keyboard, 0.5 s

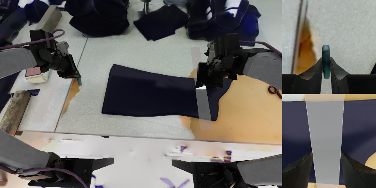R 281 502 284, 2 93 36, 100 1 -9, 49. L -333 515 358, 6 88 48, 97 -17 19, 12. Camera 568, -1 90 44, 100 1 0

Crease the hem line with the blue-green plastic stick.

R> a55 f1 w2 q1 x42 L> d23 r7 w10 i7 e5 l1 x12
